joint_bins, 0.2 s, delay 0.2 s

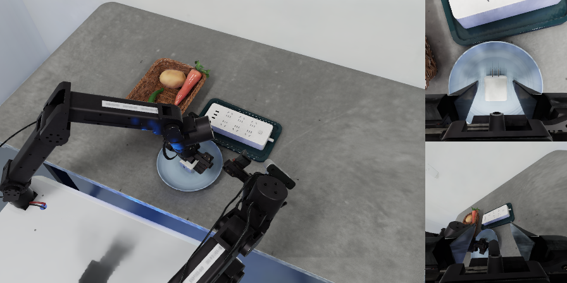R joints -21 28 30 -26 -33 25, 247 -289 204, 89 25 -37, -2 -80 -59, 76. L joints -57 131 109 -55 -11 -38, 292 -93 27, 24 -6 -97, -30 -95 -1, 75. Camera -176 -359 926, 51 22 -83, 39 -92 0

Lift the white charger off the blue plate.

128 128 128 128 128 128 216 127 128 128 127 128 129 35
